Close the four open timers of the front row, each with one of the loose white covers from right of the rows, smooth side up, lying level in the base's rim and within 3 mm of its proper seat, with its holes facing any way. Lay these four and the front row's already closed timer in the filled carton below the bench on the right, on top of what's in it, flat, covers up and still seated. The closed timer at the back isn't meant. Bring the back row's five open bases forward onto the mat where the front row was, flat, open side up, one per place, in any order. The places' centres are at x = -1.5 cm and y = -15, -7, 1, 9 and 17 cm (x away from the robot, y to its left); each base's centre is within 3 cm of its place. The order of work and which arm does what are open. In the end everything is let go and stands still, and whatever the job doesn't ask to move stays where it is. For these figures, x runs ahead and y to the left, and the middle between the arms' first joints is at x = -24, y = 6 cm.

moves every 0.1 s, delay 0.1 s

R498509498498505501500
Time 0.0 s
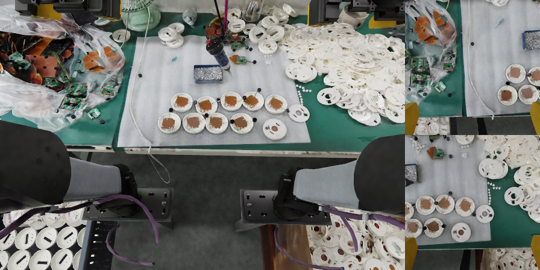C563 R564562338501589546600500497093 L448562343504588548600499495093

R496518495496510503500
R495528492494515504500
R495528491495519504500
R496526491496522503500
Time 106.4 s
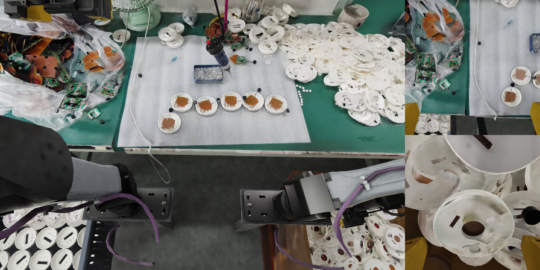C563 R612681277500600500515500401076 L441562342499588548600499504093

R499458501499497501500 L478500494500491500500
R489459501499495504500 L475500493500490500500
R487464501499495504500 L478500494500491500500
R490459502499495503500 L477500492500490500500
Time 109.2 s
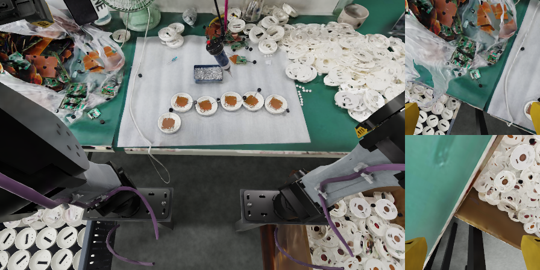C563 R605621304500600500549500413076 L418562333483588545593499538093

R507490540497502494500
R508490542497502493500
R508490531497502494500
R509490532497502493500
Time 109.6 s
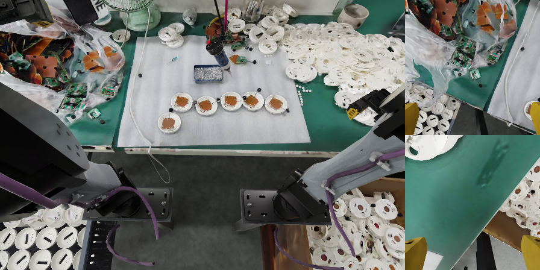C563 R606621318502600499552498415076 L418562333483588545593499538093

R509490534497502493500
R509490541497501493500
R506490530497501494500
R505490528497501494500
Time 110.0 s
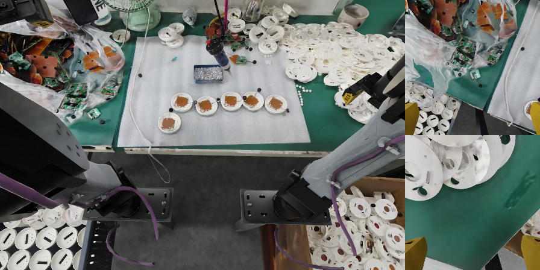C563 R608622330505600499554496416076 L418562333483588545593499538093

R505490528497501494500
R506490533497500494500
R503491523497501495500
R503494516496501496500
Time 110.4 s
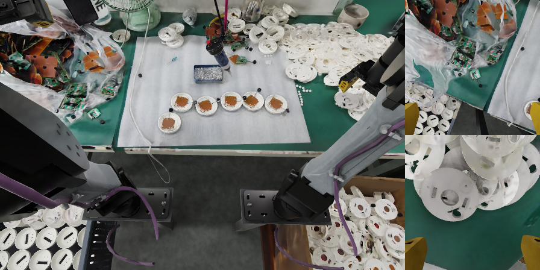C563 R609622341508600499556495417076 L418562333483588545593499537093

R503496511496502496500
R504497514496501495500
R502497513497501495500
R503495512498501495500
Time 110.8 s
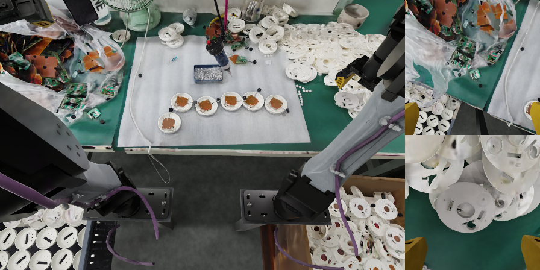C563 R609624344508600497556493417076 L418562333483588545593499537093

R504493509498502495500
R505495506498502495500
R504497504498502495500
R503499502498501496500
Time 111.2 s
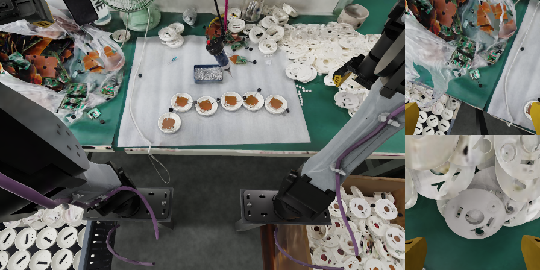C563 R609625346508600496556492417076 L418562333483588545593499537093

R503500502499501496500
R503500502499501495500
R503499502499501495500
R503499501499501496500
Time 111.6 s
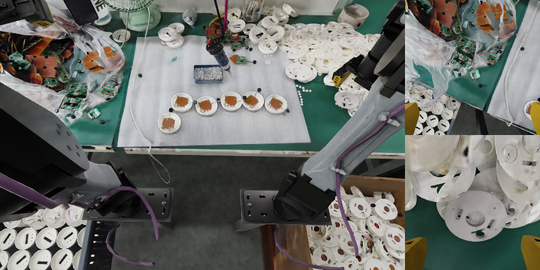C563 R609626346509600497556492417076 L418562333483588545593499537093

R502498501499501496500
R502499501498501496500
R502499500498501496500
R502499500498501497500
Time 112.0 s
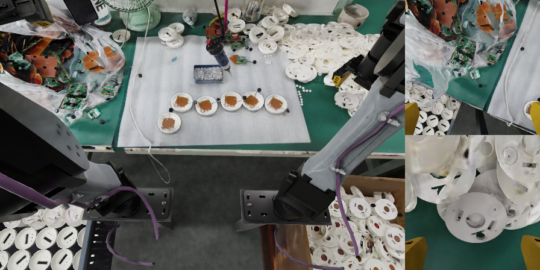C563 R609626346510599496556491417076 L418562333483588545593499537093

R502499500
R502499500
R501498501
R500498501
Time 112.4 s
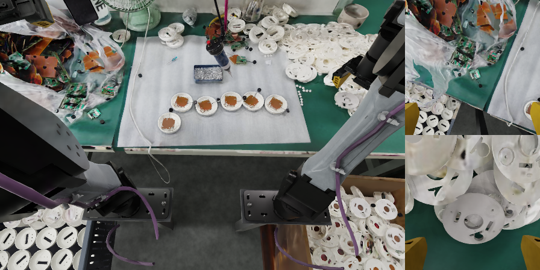C563 R609626346512599494555489417076 L418562333483588545593499537093

R500498502
R500498501
R500498501
R501498501
R501501501501498500507
R502504501501496499507
R503507501501495499500
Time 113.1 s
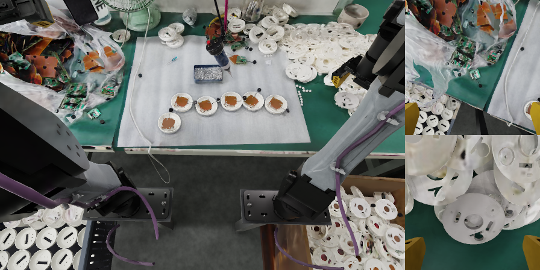C563 R609626346512599494555489417081 L418562333483588545593499537093

R503510501501493499500
R502513499501492499500
R501515497500492500500
R501512496500494500500
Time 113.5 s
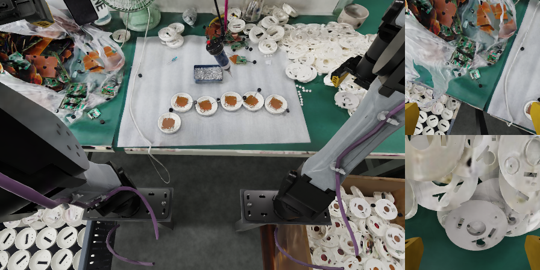C563 R610628347513599496559489420082 L418562333483588545593499537093

R502508498500496500500
R501507497
R500506497
R500506496
